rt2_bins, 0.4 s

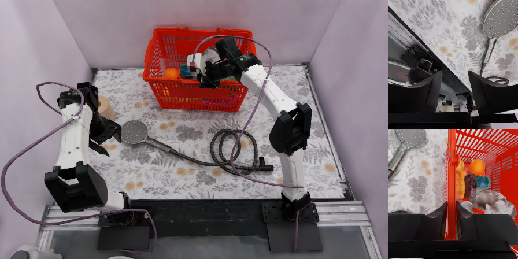R 457 10 229, 26 74 -61, 95 -9 30, 17. L 205 336 194, 1 9 -100, 86 -51 -4, 59. Camera -185 28 947, 51 1 -86, -1 -100 -3

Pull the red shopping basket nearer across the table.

0 100 115 128 130 126 127 255 128 128 128 128 128 128 82
